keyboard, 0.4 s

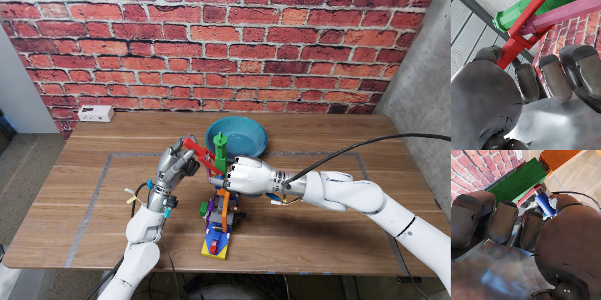R -17 620 423, -61 68 40, 69 71 -14, 13, tips -16 -145 243, -15 -166 244, -3 -137 150, 18 -140 143, 34 -151 127. L -85 541 482, 72 -68 -11, 18 3 98, 17, tips -42 152 235, -43 178 235, -19 146 142, 0 150 131, 19 159 122. Camera 890, 0 75 66, 100 0 0

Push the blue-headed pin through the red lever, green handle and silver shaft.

R> a2 s6 q1 x13 L> z19 thumb -3 -7 3 index -3 7 2
